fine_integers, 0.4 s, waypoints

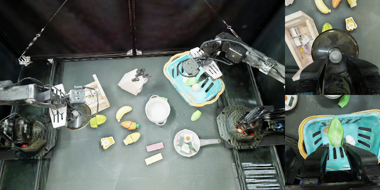R 177 -258 185, -11 20 -97, 88 48 0, 28. L 33 238 207, 5 -30 -95, -99 -14 -1, 26. Camera -252 -10 973, 42 -2 -91, -5 -100 0
17700,-25832,18498,-15028,-25218,-1686,2786,3312,23821,20675,22145,-19177,3513,2630

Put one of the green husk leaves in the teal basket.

20389,-27891,8568,-17671,-23137,-1863,1692,3353,23915,20621,22195,-19041,3423,2093
